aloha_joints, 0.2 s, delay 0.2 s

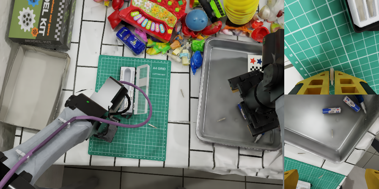R joints -2 94 86 -83 0 62, 286 -238 179, -1 0 -100, -90 -44 1, 78. L joints -29 95 48 -43 0 -10, 221 107 15, 0 0 -100, -33 -94 0, 2. Camera 143 -13 849, 21 2 -98, 10 -99 0
[-0.507, 1.658, 0.839, -0.759, 0.003, -0.166, 0.02, -0.033, 1.642, 1.501, -1.444, -0.002, 1.086, 0.84]

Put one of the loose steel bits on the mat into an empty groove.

[-0.547, 1.611, 1.065, -0.869, -0.062, -0.405, 0.00, -0.033, 1.642, 1.501, -1.444, -0.002, 1.086, 0.84]
